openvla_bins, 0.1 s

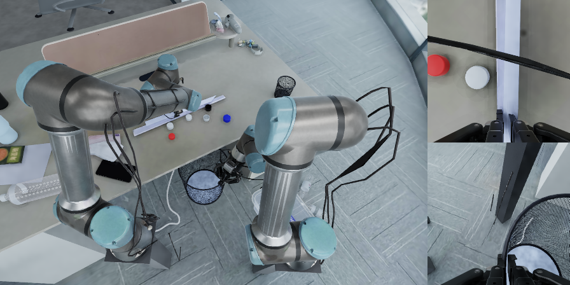R 36 184 1109, -41 72 55, -75 -61 24, 8. L -181 -141 1178, -2 53 85, -48 -75 46, 9. Camera 1708, 2 -53 -85

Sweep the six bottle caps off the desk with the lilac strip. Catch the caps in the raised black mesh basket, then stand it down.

128 128 128 128 128 128 0 135 138 122 129 125 123 0
